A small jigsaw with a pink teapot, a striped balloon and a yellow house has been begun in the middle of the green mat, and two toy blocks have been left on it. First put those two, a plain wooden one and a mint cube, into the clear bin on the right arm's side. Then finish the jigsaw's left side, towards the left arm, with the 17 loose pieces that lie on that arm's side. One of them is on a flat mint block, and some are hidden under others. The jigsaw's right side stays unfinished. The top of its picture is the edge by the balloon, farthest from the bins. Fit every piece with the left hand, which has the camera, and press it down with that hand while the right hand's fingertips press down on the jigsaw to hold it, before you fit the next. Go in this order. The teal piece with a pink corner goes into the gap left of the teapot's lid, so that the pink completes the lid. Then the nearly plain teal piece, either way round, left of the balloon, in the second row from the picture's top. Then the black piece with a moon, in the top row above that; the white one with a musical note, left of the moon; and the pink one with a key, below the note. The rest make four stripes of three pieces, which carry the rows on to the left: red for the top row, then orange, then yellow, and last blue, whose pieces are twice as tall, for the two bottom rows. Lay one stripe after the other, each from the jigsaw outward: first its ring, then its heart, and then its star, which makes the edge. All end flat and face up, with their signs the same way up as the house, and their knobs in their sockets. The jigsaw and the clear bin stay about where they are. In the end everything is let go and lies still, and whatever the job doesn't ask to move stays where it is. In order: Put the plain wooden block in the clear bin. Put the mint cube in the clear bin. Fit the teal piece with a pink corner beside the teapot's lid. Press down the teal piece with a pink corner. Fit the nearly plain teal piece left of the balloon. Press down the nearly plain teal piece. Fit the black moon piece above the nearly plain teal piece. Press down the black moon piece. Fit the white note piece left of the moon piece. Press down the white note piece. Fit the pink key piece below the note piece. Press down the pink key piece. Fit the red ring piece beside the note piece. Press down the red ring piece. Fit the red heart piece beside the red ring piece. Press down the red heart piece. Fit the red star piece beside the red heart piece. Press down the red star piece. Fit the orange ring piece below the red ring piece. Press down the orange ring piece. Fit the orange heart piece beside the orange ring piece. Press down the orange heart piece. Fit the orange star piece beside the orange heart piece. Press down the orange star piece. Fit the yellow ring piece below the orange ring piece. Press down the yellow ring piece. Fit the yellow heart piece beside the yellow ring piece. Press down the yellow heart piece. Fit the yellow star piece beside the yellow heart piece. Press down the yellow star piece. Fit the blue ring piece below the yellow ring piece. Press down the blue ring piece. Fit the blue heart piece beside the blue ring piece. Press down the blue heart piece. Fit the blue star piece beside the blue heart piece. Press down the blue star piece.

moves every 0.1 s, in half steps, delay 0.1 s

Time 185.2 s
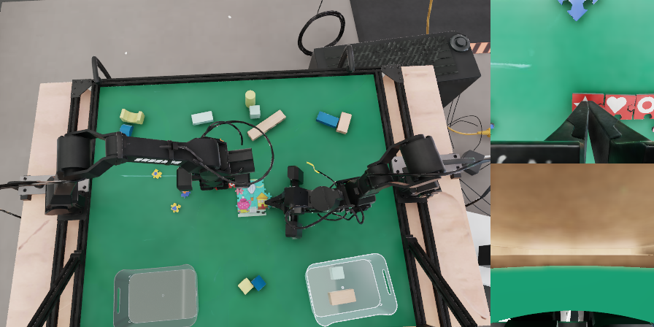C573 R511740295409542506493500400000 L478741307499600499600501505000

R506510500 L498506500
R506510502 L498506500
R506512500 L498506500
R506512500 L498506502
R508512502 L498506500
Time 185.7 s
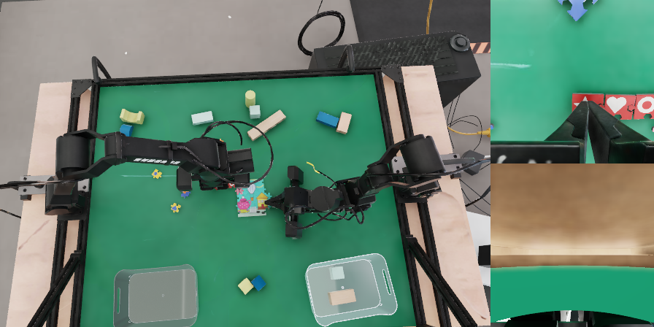C573 R511740295409542506493500400000 L478741307500600499600500505000

R508512502 L498506500
R506510500 L498506500
R506510500 L498506500
R506512500 L496506500
R506512500 L498506500
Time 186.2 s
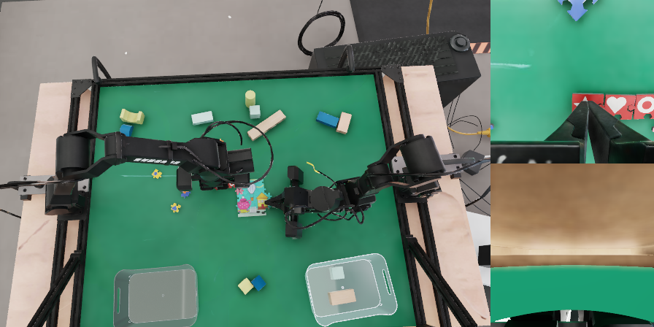C573 R511740295410542506493500400000 L478741307500600499600500505000

R508512502 L498506500
R508512500 L498498500
R506512500 L502490500
R506510500 L500480500500516500537
R506510502 L498472502500532500537
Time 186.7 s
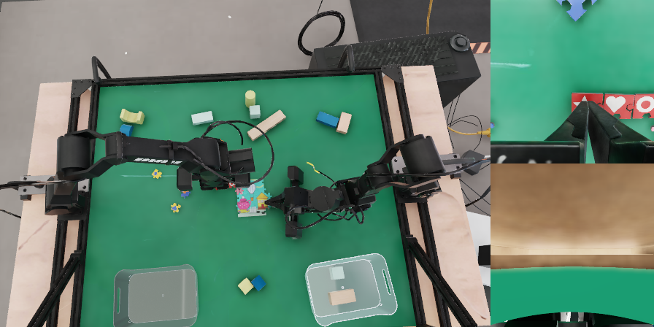C573 R511740295409542506493500400000 L478740307499600499600501504004

R506512500 L498482500502570500529
R506512498 L500494500502600498509
R508512500 L500500500502614498500
R508512502 L500500500504614500500
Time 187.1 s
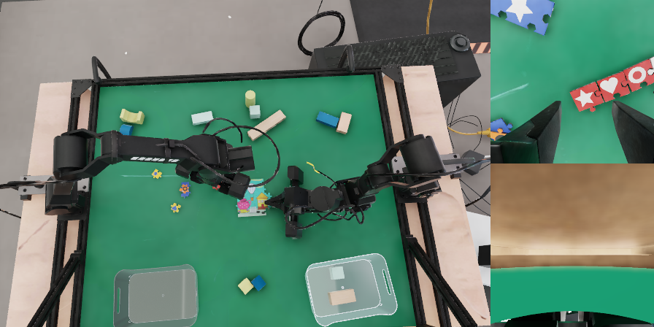C573 R511740295409542506493500400000 L478738308499600499588501453037

R506510502 L500500498504614500500
R506512500 L500500500502614500500
R506510500 L500500500502614500500
R508512500 L502500500502612498500
